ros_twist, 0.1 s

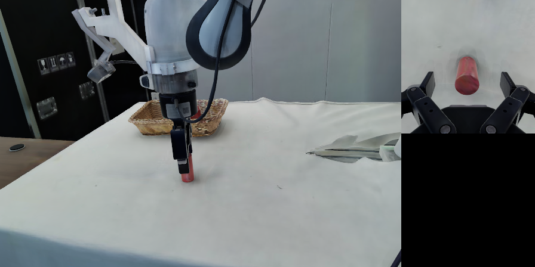R 499 113 41, -1 0 -100, 26 -97 0, 88. Camera 268 663 352, 30 -87 -38, -95 -29 -9

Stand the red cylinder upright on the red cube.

twist: {linear: {x: 0.000, y: 0.000, z: 0.000}, angular: {x: 0.00, y: 0.00, z: 0.00}}
gripper: {position: 0.088}
